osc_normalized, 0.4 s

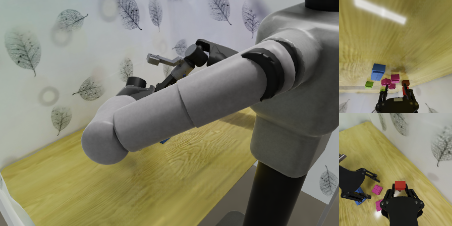R 555 -3 72, 39 57 -72, 83 -56 -1, 31. L 472 57 47, 33 -55 -77, 86 50 1, 52. Camera -182 620 632, 60 -59 -54, -70 -71 0

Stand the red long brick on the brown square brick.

[0.001, 0.004, -0.004, -0.004, -0.005, -0.006, 0.16, 0.000, 0.000, 0.000, 0.000, 0.000, 0.000, -0.45]
